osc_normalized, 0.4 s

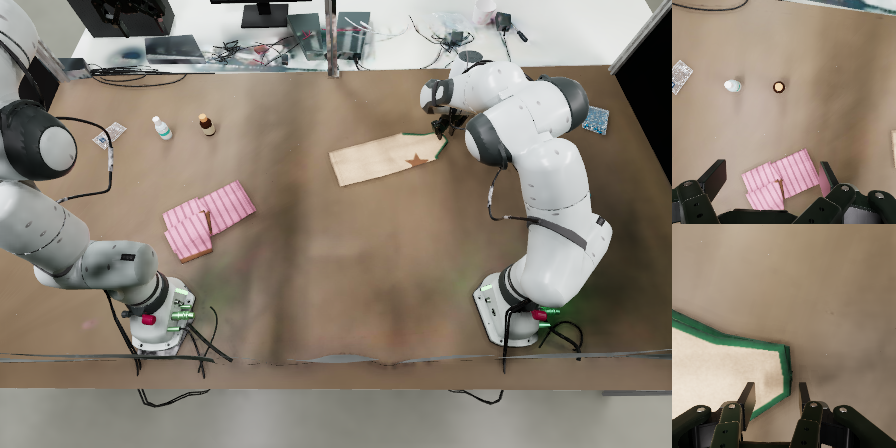R 607 -425 39, 1 -6 -100, 34 -94 6, 44. L 574 470 500, 6 -3 -100, 11 -99 4, 88. Camera -267 -25 1099, 43 1 -90, -1 -100 -2

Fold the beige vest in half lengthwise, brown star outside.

[0.002, 0.002, -0.054, 0.000, 0.000, 0.000, 0.03, 0.000, 0.000, 0.000, 0.000, 0.000, 0.000, -1.00]
